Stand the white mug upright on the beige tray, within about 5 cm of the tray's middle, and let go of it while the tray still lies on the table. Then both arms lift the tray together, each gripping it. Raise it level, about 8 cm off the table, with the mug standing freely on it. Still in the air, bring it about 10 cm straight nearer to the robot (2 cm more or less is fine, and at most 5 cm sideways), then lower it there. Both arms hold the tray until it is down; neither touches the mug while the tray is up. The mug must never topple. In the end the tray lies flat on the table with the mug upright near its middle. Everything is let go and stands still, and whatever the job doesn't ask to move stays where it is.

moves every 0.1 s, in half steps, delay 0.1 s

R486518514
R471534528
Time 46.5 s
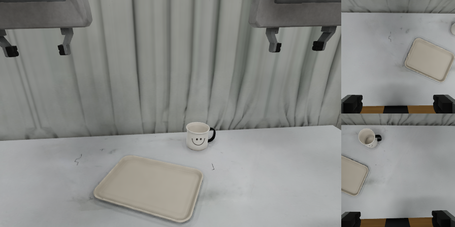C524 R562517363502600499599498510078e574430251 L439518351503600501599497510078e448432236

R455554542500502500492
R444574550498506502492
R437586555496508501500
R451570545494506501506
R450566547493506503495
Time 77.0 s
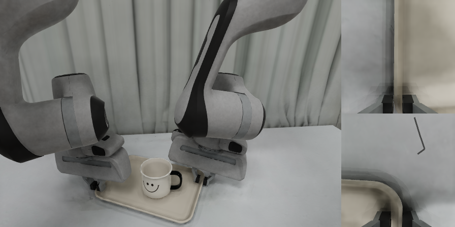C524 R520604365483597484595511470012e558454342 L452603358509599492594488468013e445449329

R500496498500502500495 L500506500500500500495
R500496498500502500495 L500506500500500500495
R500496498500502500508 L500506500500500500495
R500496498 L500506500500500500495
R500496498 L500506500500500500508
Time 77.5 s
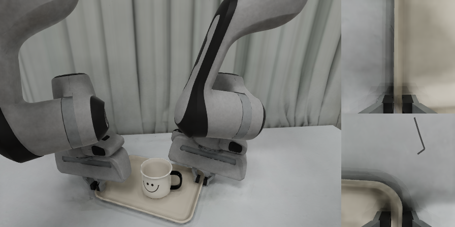C524 R520604365483597484595511470012e558454342 L452603358510599492594488468009e445449329

R501498496 L500508500
L500512500
R501500496 L500514498
R500500500 L500500500
R500500500500500500500
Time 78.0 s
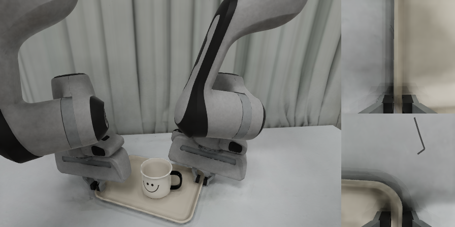C524 R520604365483597484595511470012e558454342 L452603358510599492594488468009e445449329

R500498500
R500496498
R500494498
R502492498
R502490498
R503488496
R503486496
R503484496
R505484495
R505482495
R505480495
R505478493
R505478493
R505478493
R505478493
R505478493
R505478493
R505478493
R505478493
R505478493
R505466493500500500490 L500488500500500500490
R505454495 L500476500
R505424493 L500448500
R505396493 L500418500
R505372493 L502390498
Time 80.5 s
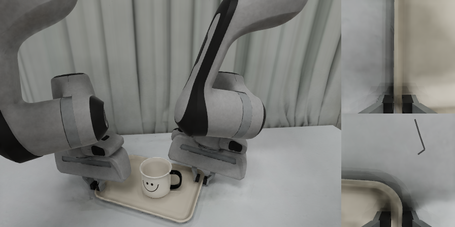C524 R519602365482597484595512470012e559451339 L451602358510599492594488468009e445447326

R509358491 L504368499
R512370488 L509376495
R515390484 L511390492
R517424480 L512422488
R515450478 L512450486
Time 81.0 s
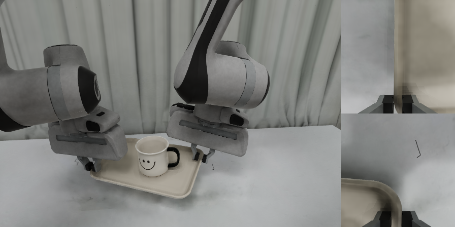C524 R518585367482597484595513471011e562440328 L451587359510599492594488468009e447438315

R515468480 L512468488
R513478482 L510476489
R512478486 L509476493
R512478488 L509476495
R512476490 L509476497
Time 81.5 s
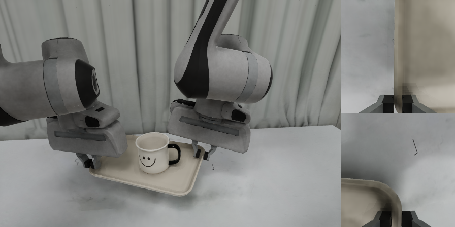C524 R519584365482597483595512470011e562438324 L451586358510599491594488468009e448435311

R509478493 L506478499
R507482497 L504482499
R502490498 L500490500
hold
R500506500 L498504502
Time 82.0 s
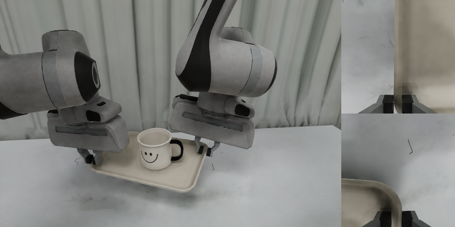C524 R520580364483597484595511470011e563435321 L452582357510599492594488468009e448433307

R500508500 L498506502
R500508500 L498506502
R500508500 L498506502
R500508500 L498506502
R500508502 L498506502
R500508502 L498506502
R500508502 L498506502
R500508502 L497506504
R499506504 L497506504
R499504504 L497506504
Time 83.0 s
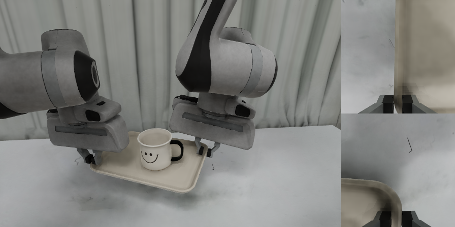C524 R520581363483597483595511470011e563435321 L452582357510599492594488468009e448433307

R499502506 L497506504
R499500508 L497504504
R499498508 L497504506
R499498508 L497504506
R499498508 L497504504
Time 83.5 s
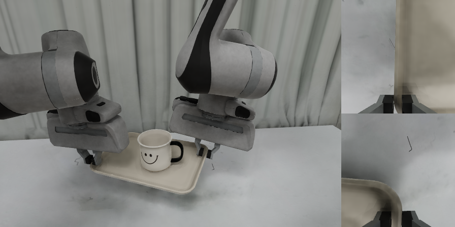C524 R520581364483597483595511470011e563436321 L452583357510599492594488468008e448433308

R499498506
hold
hold
hold
hold
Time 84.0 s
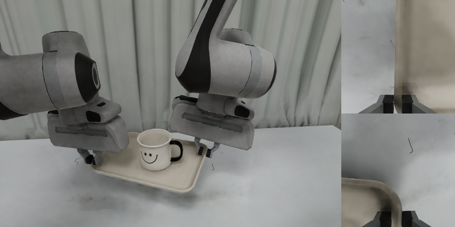C524 R520581364483597484595512470011e562436322 L452583358510599492594488468008e448434308

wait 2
R503508482 L503498480
R503516466 L505498464
R506516436 L508498434
R508514408 L512496409
R508506408 L510492408
R509498402 L513486403
R511492402 L513478401
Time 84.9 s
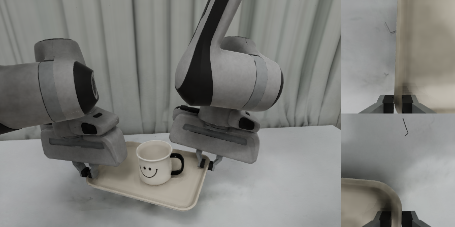C524 R520585353483597483595511470011e562436322 L452586346510599490594488470008e448433308

R511488417 L515474415
R511496429 L513484429504504501492
R509506443 L513496443504506501492
R506534462 L510524463504506501492
R504554474 L508546477502506500492
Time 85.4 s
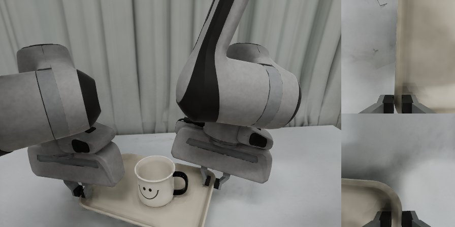C524 R522586341483597484595512470011e562437323 L454586334510599492595488470008e447434309

R501564480 L504560484
R500568484 L504568488
R499564492 L503566492
R500554498 L505556497e436578587
R500544500 L504546499e445568569
